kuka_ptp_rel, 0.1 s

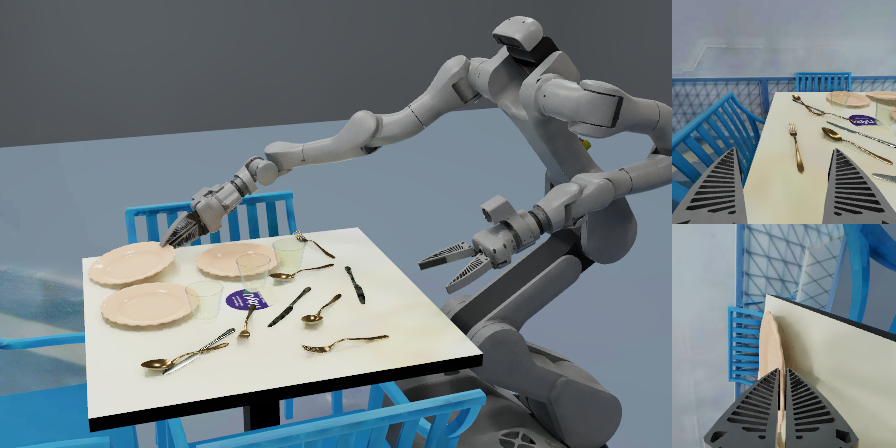R joints 1 -12 54 -32 37 -51 -5, 815 -378 44, 85 24 -47, -45 -14 -88, 7. L joints 128 -3 -9 -163 -5 16 -6, 338 260 147, 93 0 -37, -1 -100 -1, 119. Camera 1053 1629 822, -32 -88 -34, -94 34 0

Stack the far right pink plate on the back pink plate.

R: PTP_REL {A1 -0.66, A2 0.83, A3 1.14, A4 -2.11, A5 -0.47, A6 -1.65, A7 1.46}
R: GRIP(0.0)
L: GRIP(119.2)
